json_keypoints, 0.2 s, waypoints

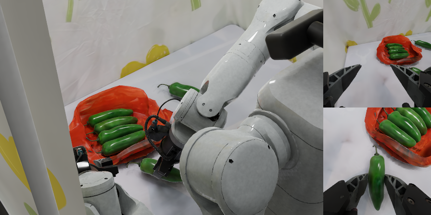R 298 96 38, 31 21 -93, 49 -87 -3, 38. L 358 296 141, 78 -23 -58, -29 -96 -2, 79. Camera -296 558 1035, 55 -43 -71, -61 -79 0
{"right": {"points": [261.3, 71.6, 149.8, 284.2, 121.8, 39.3, 312.6, 70.8, 37.4]}, "left": {"points": [263.7, 323.1, 210.4, 343.5, 248.7, 140.1, 372.1, 343.3, 142.0]}}

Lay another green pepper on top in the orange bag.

{"right": {"points": [331.6, 43.8, 208.7, 353.3, 104.4, 105.4, 383.5, 77.5, 103.9]}}
